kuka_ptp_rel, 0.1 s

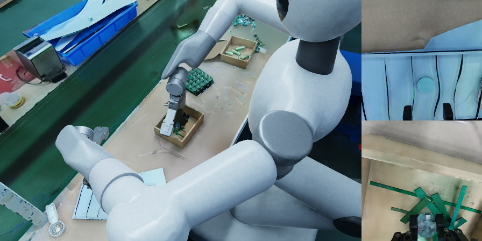R joints 89 9 -121 -87 48 49 35, 358 7 23, 0 0 -100, 97 26 0, 20. L joints -99 58 124 -83 -36 43 -54, 422 382 88, 0 0 -100, -87 -50 0, 34. Camera 33 557 933, 29 -51 -81, -87 -49 0

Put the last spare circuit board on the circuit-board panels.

R: PTP_REL {A1 1.11, A2 0.36, A3 0.37, A4 -0.86, A5 0.30, A6 0.42, A7 0.64}
R: GRIP(14.9)
L: GRIP(34.9)
